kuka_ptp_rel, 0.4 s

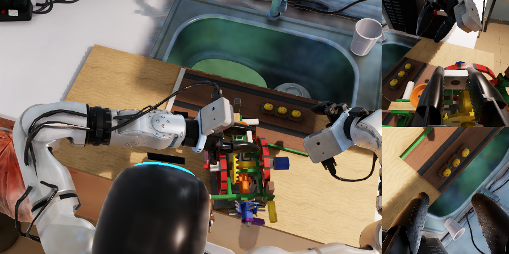R joints -54 -78 40 26 -9 -46 53, 348 -241 139, 50 32 -80, 54 61 58, 51. L joints -98 52 -98 -18 -96 -2 -4, 265 -101 178, 20 -94 -28, -98 -21 3, 24. Camera -90 -50 860, 47 8 -88, 16 -99 0

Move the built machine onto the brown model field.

R: GRIP(51.7)
L: PTP_REL {A1 0.30, A2 -0.11, A3 0.03, A4 -0.02, A5 -0.29, A6 -0.26, A7 -0.38}
L: GRIP(0.0)
